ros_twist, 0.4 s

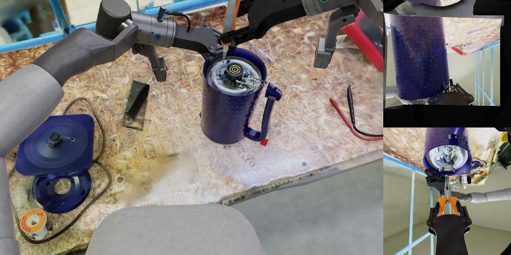R 523 -77 331, 19 80 -57, -97 23 0, 56. L 579 -97 219, 11 -93 -34, 99 12 -1, 3. Camera 19 6 803, 52 -2 -85, 0 -100 3

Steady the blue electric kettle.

right_twist: {linear: {x: 0.000, y: 0.001, z: 0.015}, angular: {x: 0.00, y: 0.00, z: 0.00}}
right_gripper: {position: 0.049}
left_twist: {linear: {x: 0.000, y: 0.000, z: 0.000}, angular: {x: 0.00, y: 0.00, z: 0.00}}
left_gripper: {position: 0.000}
